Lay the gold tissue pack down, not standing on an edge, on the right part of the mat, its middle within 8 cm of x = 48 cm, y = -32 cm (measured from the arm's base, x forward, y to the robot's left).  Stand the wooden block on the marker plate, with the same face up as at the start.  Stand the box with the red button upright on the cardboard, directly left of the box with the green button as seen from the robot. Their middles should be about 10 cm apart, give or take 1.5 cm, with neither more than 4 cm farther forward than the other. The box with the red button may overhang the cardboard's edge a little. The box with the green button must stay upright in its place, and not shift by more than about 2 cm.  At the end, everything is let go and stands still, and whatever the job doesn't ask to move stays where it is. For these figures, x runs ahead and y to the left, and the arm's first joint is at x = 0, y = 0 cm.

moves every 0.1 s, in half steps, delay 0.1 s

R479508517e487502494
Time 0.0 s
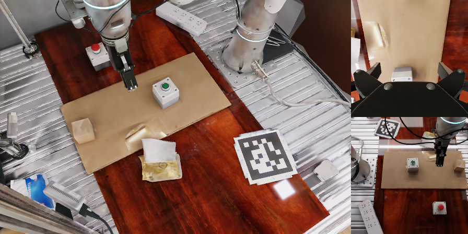C563 R464678372499600500548500413096e554528430

R428528565e456510486
R369556636501504498500e414524482
R336582707501510496500e379538489
R343596749501514496500e367548507
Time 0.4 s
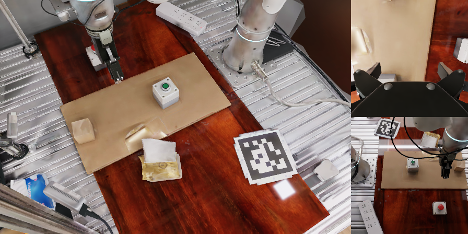C563 R443686392499600499553500415096e543531429

R411564670503514497500e416534510
R441556650503512497500e431532518
R453542607e447526518
R472528579500508500500e465518513
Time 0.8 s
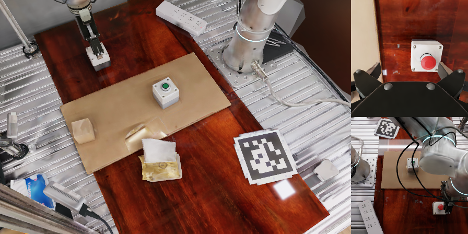C563 R427697423500600500549500413096e529536430

R494512529
hold
hold
hold
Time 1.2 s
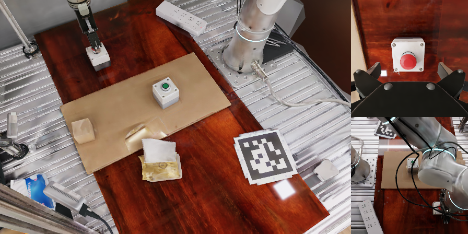C563 R426698427500600500547500412096e525538431

R499512498
R501524498
R504534501
R508536502
R508536502
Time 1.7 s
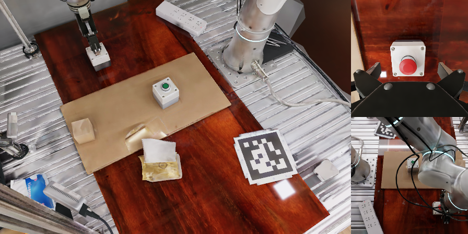C563 R426703426499600500547500412096e523540430

R508536502
R508536502
R509536505
R507536504
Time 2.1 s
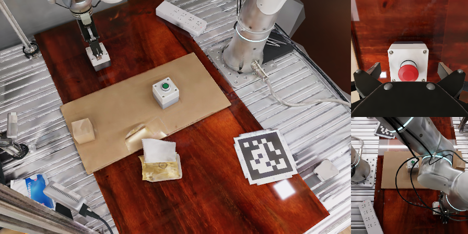C563 R426709426499600500547500412096e519542429

R507536504
R507534504
R508526502
R508518502
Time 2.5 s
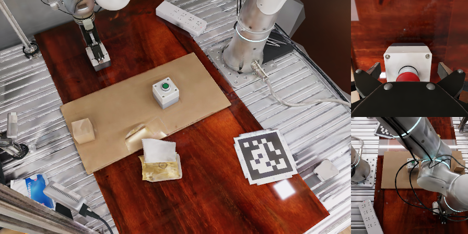C563 R426714426499600500547500412096e516544429

R503504503
R503496503
R501492502500498500460
R499488502500498500460
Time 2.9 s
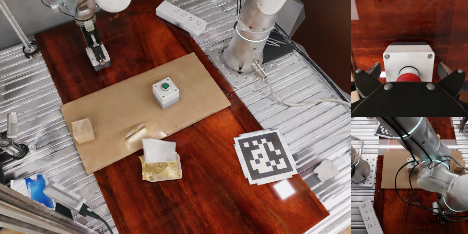C563 R427715426500600500548500412096e515544428

R501488502500500500460
R499486502500500500460
R499486502500500500460
R498486501500500500460
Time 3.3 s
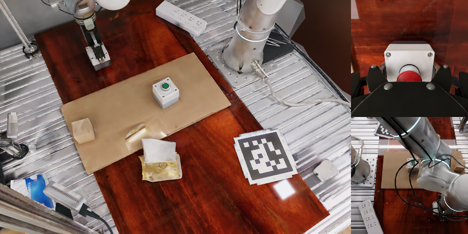C563 R427713427500600500548500412071e517543429

R496474501500500500460
R494462500
R488434499
R488414499
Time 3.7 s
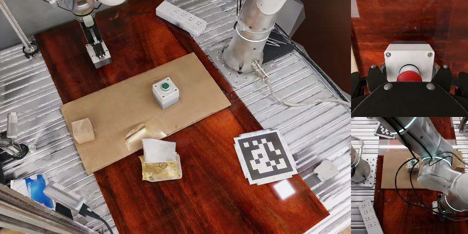C563 R429709427502600500548499412071e520541430

R484402498
R484400500498500506490
R485408500
R485414500
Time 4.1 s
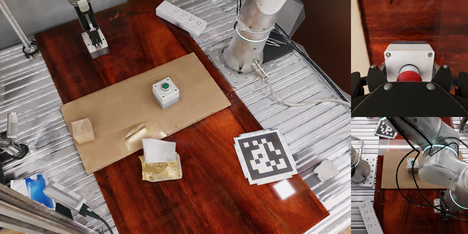C563 R428693427502600500548499412071e529536432

R488446499
R488474499
R496494501
hold
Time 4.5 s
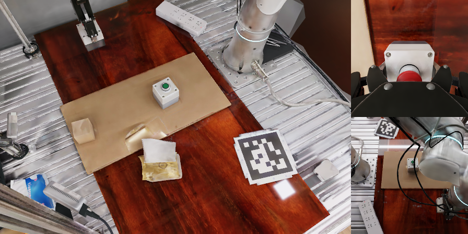C563 R427684426500600500548500412071e534534433

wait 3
R506496485502494501490e507496496
R529494442502476501490e522490488
R562494382500452500490e543482479
R602494335498430499490e565476475
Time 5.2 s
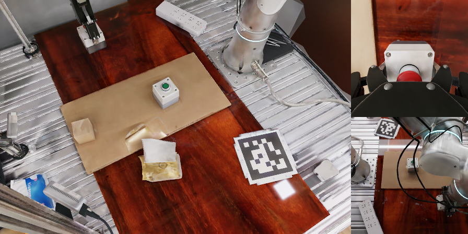C563 R431683417500600500562500422071e539532432

R641494309500414500490e583474479
R674496308500404500490e593474493
R701500322501396498490e595476510
R716506351501396498490e590482527
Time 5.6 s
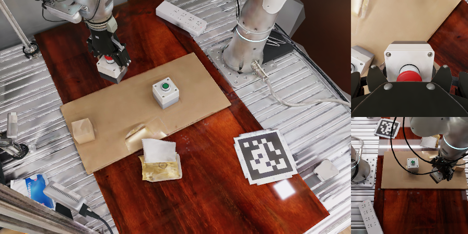C563 R456683386500600500595500468071e551528429

R713510383500400500490e580486541
R699512419500408500490e565492551
R672514450502420501490e548496551
R632514473502440501490e531498544
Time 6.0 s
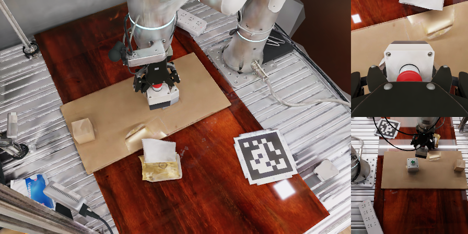C563 R497685363500600500591500540071e565526436

R584510488500464500490e514500531
R536504498500486500490e503500518
R510502501
hold
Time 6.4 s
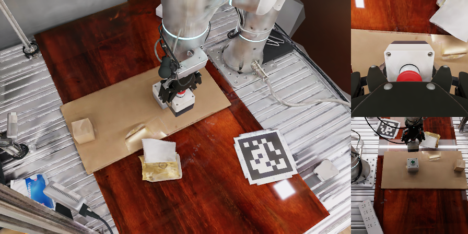C563 R507686361500600500584500555071e568526441

hold
hold
hold
R501512502
R499524502
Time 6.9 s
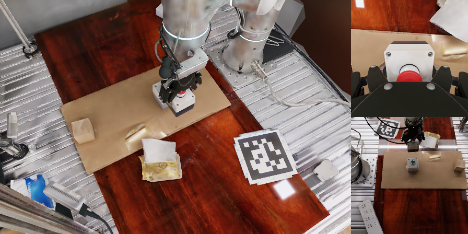C563 R507686361499600499584501554071e567526440

R502534507
R504538507
R504536507
R504536507
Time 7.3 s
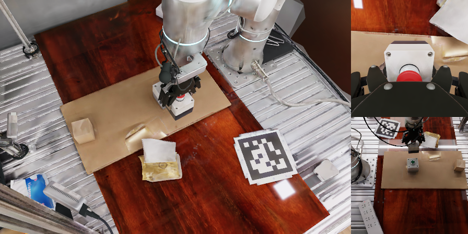C563 R507692361499600499584501554071e565526435

R504536507
R504536509
R504526509
R504526509
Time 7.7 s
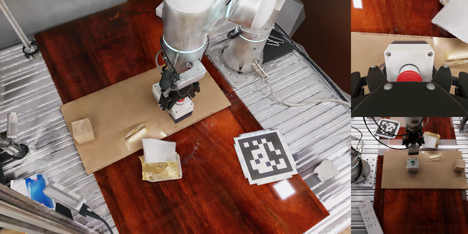C563 R507697361499600500584501554071e562526430

R501528502
R502534507
R504536509
R504536509
